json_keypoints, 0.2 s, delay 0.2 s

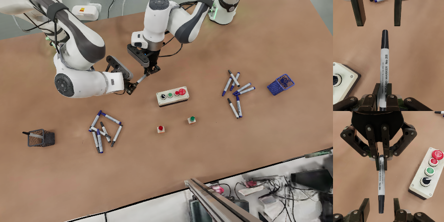R 444 -166 212, -31 49 -81, 85 52 0, 40. L 389 -86 169, 17 -28 -95, -85 -52 0, 13. Camera 827 -93 951, -26 7 -96, 24 97 0
{"right": {"points": [480.9, -225.5, 309.6, 418.6, -182.1, 212.0, 469.9, -150.5, 211.8]}, "left": {"points": [368.7, -52.5, 282.1, 374.8, -94.2, 168.5, 403.0, -77.0, 168.5]}}

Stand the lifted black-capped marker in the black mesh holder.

{"right": {"points": [469.5, -214.9, 288.6, 406.0, -172.1, 191.4, 456.9, -139.4, 191.3]}, "left": {"points": [368.8, -52.6, 282.2, 380.4, -91.0, 168.7, 397.7, -80.4, 168.7]}}
